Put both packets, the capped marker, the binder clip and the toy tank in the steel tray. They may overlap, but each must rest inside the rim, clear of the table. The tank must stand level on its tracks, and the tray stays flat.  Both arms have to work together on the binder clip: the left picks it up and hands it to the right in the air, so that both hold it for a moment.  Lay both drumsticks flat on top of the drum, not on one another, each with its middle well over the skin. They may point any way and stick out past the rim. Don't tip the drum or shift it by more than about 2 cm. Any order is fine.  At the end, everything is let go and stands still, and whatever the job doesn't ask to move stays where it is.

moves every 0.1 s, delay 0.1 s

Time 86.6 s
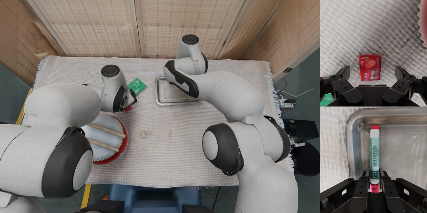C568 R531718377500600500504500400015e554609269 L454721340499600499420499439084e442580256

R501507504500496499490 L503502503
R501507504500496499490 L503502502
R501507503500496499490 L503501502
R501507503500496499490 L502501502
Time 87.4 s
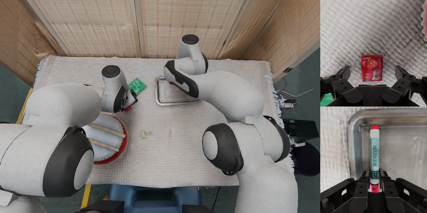C568 R531718377500600500505500400015e554610269 L455721341500600500421500439084e442580256

R500506503
R500505504
R499504503
R499503502
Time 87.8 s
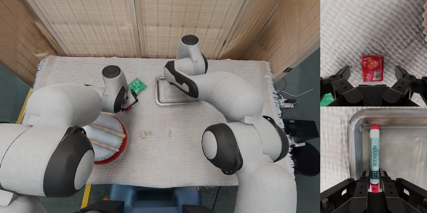C568 R531719378500600501506501400015e554611269 L455722341500600501421500439084e442580257

hold
hold
hold
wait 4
R500502499
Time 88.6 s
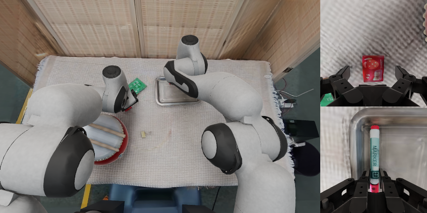C568 R531719379500600501507501400015e554611270 L455722341500600501421500439084e442580257

R500503500
R500503500
R500504500
R500504500
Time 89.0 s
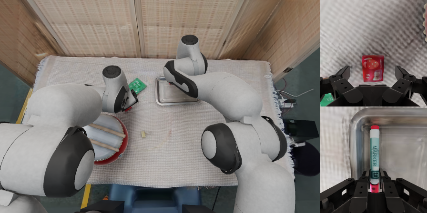C568 R531719379500600500507500400015e554612270 L455722341499600501421500439084e442580257

R500504499
R500504499
R500504499
R500504499500500500514
R500504499500500500514
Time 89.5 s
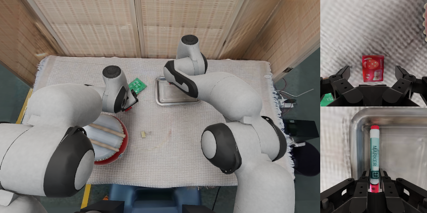C568 R531720379500600500507500400015e554612270 L455722341499600501421500439084e442580257

R500504499500500500514
R500503499500500500505
hold
hold
